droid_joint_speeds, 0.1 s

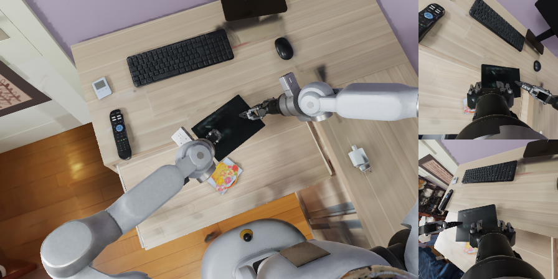R joints 31 45 -99 100 133 -17 14, 527 -100 147, 35 46 -81, 25 -89 -39, 59. L joints 162 44 -100 -109 -158 -6 -47, 481 55 147, 36 -28 -89, 29 -87 39, 59. Camera 196 171 1302, 24 -10 -97, -36 -93 1

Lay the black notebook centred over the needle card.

[-0.01, -0.05, -0.03, 0.41, 0.01, 0.27, 0.25, 0.43, -0.01, -0.29, 0.16, -0.43, 0.16, -0.18, 0.02, 0.43]
